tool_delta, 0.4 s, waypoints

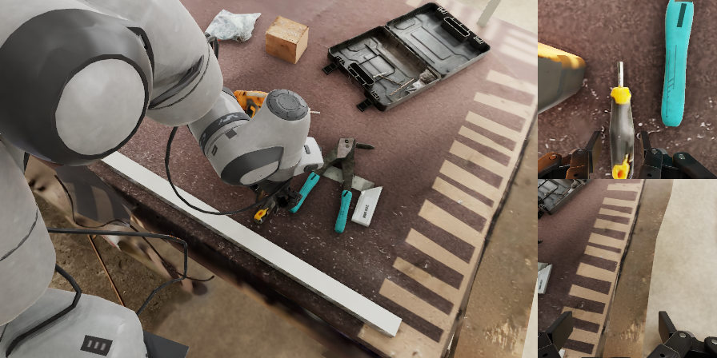R 552 459 190, 17 87 46, 94 -1 -33, 88. L 60 828 425, -1 100 1, 86 1 -52, 45. Camera 854, 6 86 51, 100 -7 0

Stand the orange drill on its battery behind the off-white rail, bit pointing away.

L507496432499501512499
